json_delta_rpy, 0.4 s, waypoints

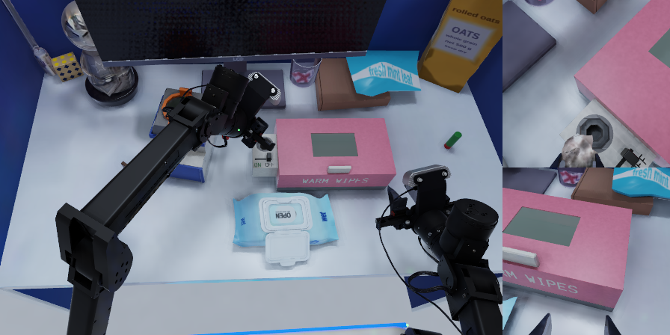R 307 -310 157, 87 15 -47, 17 -99 -1, 35. L 472 -33 155, 43 -48 -77, -75 -66 0, 20. Camera 7 20 851, 46 -5 -89, -6 -100 2

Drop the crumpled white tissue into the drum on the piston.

{"right": {"position": {"x": 0.1, "y": 0.0, "z": 0.1}}, "left": {"position": {"x": 37.3, "y": 119.3, "z": 30.3}, "rotation": {"roll": -0.3, "pitch": -0.3, "yaw": 15.6}, "grip": 0.08}}
